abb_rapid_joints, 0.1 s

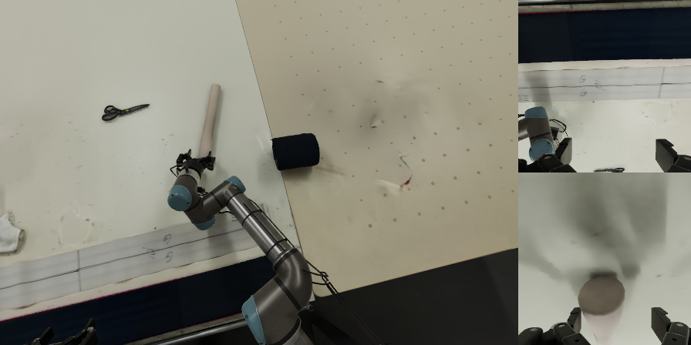R joints 119 -11 29 -149 -123 32, 896 125 38, 75 -21 -62, 28 96 1, 76. L joints 73 -127 111 -102 -83 -17, 369 408 431, 48 -2 -88, -1 100 -3, 87. Camera 424 -1 1175, 29 -8 -95, -18 -98 3
T_ROB_R: MoveAbsJ [118.6,-11.1,28.7,-149.3,-123.0,32.2], vmax, fine, tool0;
T_ROB_R: g_MoveTo 76.4;
T_ROB_L: MoveAbsJ [72.7,-126.9,111.1,-102.4,-82.7,-16.6], vmax, fine, tool0;
T_ROB_L: g_MoveTo 87.1;

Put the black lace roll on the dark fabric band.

T_ROB_R: MoveAbsJ [116.2,-26.3,47.0,-153.4,-115.8,32.2], vmax, fine, tool0;
T_ROB_R: g_MoveTo 75.8;
